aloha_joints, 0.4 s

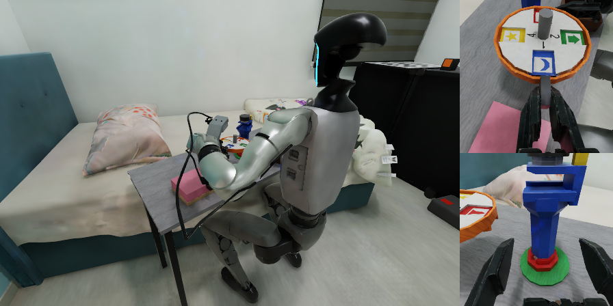R joints -38 -67 83 -22 45 -26 -43, 299 -59 188, 90 43 -4, 43 -90 0, 75. L joints -1 54 6 -21 -32 28 -60, 246 147 216, 35 -75 -57, -91 -42 -1, 10. Camera -272 501 563, 70 -51 -49, -59 -81 0
[-0.021, 0.943, 0.098, -0.360, -0.561, 0.486, -1.045, 0.13, -0.664, -1.161, 1.440, -0.388, 0.787, -0.450, -0.758, 0.95]

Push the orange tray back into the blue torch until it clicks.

[-0.092, 0.966, 0.166, -0.289, -0.645, 0.523, -1.095, 0.00, -0.664, -1.161, 1.440, -0.388, 0.787, -0.450, -0.758, 0.96]
